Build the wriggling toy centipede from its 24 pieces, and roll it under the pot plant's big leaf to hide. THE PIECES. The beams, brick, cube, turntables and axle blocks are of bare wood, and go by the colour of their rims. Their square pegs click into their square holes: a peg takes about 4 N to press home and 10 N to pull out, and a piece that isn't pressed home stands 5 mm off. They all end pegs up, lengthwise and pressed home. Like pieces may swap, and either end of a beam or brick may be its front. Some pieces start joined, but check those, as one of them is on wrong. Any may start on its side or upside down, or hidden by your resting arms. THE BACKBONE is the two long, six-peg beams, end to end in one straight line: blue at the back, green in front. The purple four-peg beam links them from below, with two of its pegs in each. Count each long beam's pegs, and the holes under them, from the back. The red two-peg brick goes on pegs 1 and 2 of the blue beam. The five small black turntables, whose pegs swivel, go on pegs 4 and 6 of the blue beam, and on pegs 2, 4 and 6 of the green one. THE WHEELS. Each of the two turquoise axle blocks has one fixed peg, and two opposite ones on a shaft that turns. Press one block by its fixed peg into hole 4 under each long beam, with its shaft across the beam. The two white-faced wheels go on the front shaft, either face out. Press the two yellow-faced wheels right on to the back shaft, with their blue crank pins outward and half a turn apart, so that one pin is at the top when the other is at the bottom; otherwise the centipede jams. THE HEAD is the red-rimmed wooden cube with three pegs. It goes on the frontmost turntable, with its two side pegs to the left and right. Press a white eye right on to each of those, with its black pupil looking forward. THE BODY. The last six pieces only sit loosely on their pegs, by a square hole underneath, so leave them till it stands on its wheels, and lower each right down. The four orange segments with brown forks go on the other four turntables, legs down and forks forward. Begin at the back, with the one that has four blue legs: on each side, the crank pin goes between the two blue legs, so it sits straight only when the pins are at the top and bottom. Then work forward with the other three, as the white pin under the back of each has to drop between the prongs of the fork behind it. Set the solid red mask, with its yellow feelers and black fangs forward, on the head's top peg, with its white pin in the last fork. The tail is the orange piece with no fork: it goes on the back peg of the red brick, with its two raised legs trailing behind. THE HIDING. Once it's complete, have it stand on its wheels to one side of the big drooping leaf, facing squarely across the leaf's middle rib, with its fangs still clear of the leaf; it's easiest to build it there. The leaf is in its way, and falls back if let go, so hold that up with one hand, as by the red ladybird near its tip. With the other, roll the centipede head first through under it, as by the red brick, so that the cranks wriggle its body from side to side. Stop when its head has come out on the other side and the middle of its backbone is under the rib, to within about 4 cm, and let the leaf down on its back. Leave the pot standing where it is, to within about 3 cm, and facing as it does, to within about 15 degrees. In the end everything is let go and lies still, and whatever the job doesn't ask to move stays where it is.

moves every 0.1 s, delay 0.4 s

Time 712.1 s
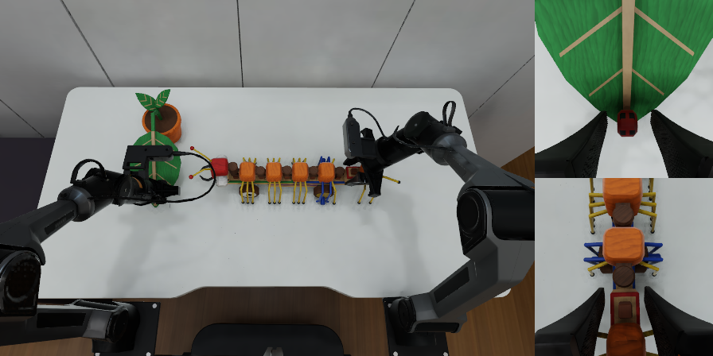C567 R550691331457590500503501600046 L431698318499597523600502499048

R498499499 L500502498
R498499499 L500502498
L500502498
L500502498
L500502499
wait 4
R500500500500500500460 L500500500500500500460
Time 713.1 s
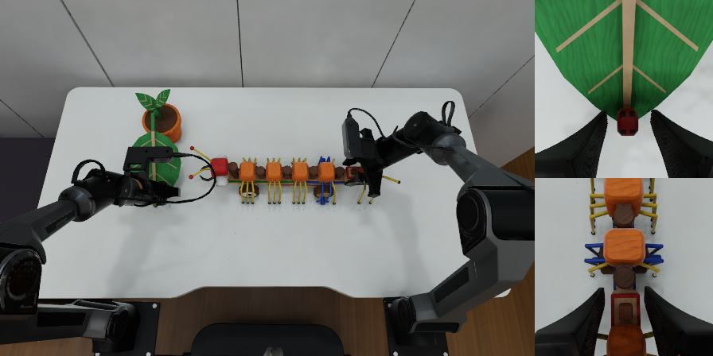C567 R550691331457590500503501600046 L431699317498597522600502499048

R500500500500500500460 L500500500500500500460
R500500500499500500469 L500500500500500500466
R500500500499500500470 L500500500500500500481
R500500500499500500470 L500500500500500500481
L500500500500500500481
hold
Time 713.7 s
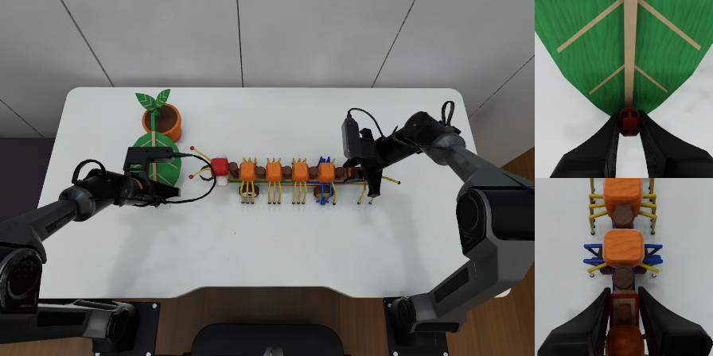C567 R550692331457590500503501600031 L431699317498597523600502499020

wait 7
L500488496502500499490
L500476492504500499490
L500465490505500500490
L500460490506500500490
L501458493506500500490
